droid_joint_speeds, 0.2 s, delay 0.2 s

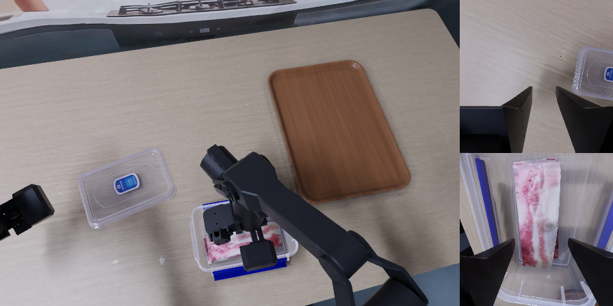R joints 25 113 86 -70 -2 -63, 303 -76 50, -13 -3 -99, 99 -4 -13, 72. L joints 19 106 96 -61 0 -1, 397 359 141, 29 10 -95, 34 -94 1, 30. Camera 153 8 779, 42 -11 -90, -24 -97 1

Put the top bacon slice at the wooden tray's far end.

[0.16, 0.00, -0.16, 0.23, 0.03, 0.12, 0.15, 0.00, 0.00, 0.00, 0.00, 0.00, 0.00, 0.65]
